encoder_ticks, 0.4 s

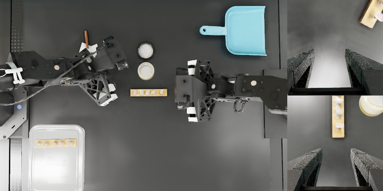R joints -6 -6 44 8 21 -13, 31 -93 77, 0 54 -84, 100 0 0, 39. L joints 14 2 39 -9 30 -7, 72 104 40, 0 -35 -94, -87 -45 17, 38. Camera 1 -4 778, 3 1 -100, -1 -100 -1
1974,1974,2548,2141,2291,1898,39,2211,2068,2493,1940,2386,1963,38

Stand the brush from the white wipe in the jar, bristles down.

1974,1974,2548,2141,2291,1898,38,2269,2046,2466,1965,2476,1791,38
